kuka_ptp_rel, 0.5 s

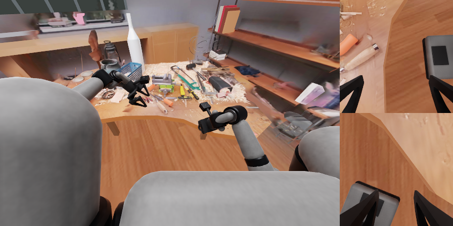R joints 9 21 -10 -137 36 89 19, 457 -122 82, 45 17 -88, 35 -94 0, 47. L joints -38 45 -29 -81 8 4 -81, 573 191 173, -2 -63 -77, -100 4 0, 89. Torso joints 629. Base. Camera 64 61 597, 69 0 -72, 0 -100 0

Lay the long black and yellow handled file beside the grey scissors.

R: GRIP(48.3)
SET_base({forward 25.9, left -1.6, turn_left 0.00})
